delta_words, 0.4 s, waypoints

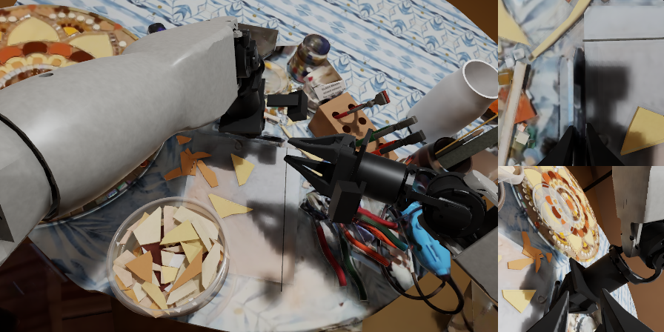R 160 453 242, -86 31 40, -1 -80 59, 26. L 126 597 349, 34 94 -1, -11 3 -99, 11. Camera 629, 18 89 42, 98 -20 0

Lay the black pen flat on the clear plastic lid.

R right 0 open 1 L left 159 up 20 near 10 tipaway 1 ccw 9 close 11
